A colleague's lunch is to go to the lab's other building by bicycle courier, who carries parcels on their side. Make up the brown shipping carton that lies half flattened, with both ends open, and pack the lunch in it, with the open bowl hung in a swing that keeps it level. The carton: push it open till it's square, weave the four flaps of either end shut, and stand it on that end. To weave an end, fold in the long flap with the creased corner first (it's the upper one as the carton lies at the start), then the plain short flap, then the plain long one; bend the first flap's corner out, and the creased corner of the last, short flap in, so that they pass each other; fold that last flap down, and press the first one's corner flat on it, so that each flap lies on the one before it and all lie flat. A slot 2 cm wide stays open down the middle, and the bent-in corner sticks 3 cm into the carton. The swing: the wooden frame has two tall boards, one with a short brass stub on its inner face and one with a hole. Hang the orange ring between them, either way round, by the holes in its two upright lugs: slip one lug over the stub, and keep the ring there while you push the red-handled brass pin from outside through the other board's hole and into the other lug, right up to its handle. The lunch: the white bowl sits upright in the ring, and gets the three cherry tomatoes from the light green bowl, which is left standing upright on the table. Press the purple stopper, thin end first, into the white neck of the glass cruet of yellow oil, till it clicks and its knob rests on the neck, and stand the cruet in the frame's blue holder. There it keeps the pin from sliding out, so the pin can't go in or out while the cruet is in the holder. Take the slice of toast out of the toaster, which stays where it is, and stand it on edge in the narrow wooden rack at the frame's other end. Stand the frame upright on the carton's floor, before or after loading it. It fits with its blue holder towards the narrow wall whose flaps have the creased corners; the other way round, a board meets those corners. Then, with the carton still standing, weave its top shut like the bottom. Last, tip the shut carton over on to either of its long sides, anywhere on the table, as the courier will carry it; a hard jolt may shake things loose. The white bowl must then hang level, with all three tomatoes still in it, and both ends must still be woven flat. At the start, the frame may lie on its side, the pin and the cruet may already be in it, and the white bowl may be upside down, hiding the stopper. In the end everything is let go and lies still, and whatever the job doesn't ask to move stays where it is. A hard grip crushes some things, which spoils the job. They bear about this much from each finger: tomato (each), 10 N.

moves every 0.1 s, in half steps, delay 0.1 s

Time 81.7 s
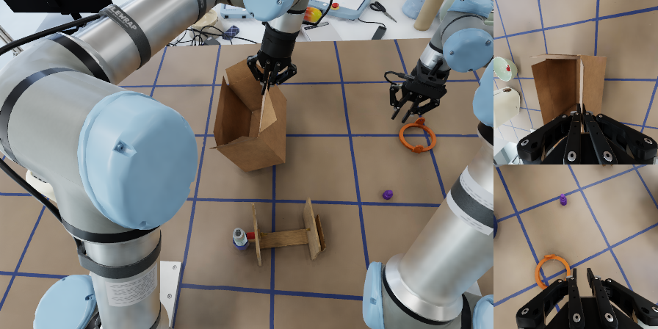C560 R603675384485597483411494545026 L504641386474595485596525491004

R530520502505482490500 L546514494500498506497
R530520503505482490500 L546516494500498506497
R532520503507482489500 L546516494502500506497
R532520503507482489500 L548518494502500508497
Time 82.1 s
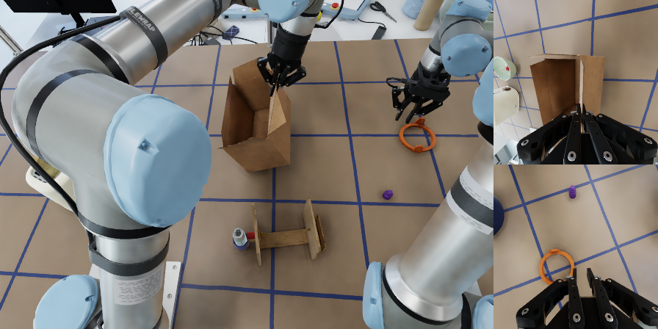C560 R607677385490598485408497538026 L509642385471595485596528491004

R530520502505484490500 L546518494502500508497
R523516499504488493500 L544518495500500508497
R515512500503492495500 L544520495500500506497
R508510498 L543520496500500506497
